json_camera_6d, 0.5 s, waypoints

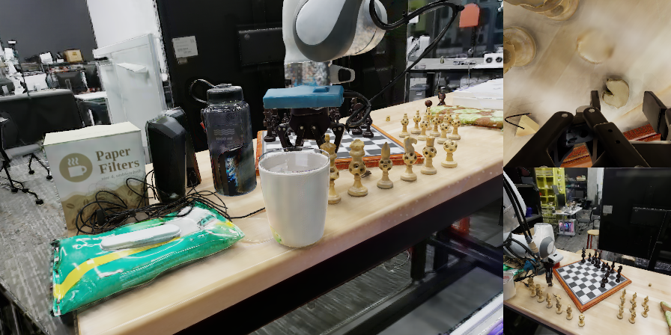R 125 0 690, 9 94 32, -91 -5 41, 47. Camera 266, -9 -94 -33
{"arm": {"position": [0.125, 0.000, 0.690], "rotation": [-0.403, 0.330, -0.854, -0.911, -0.050, 0.410], "gripper": 0.047}}

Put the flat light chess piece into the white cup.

{"arm": {"position": [0.130, 0.014, 0.692], "rotation": [-0.403, 0.333, -0.853, -0.911, -0.052, 0.410], "gripper": 0.046}}
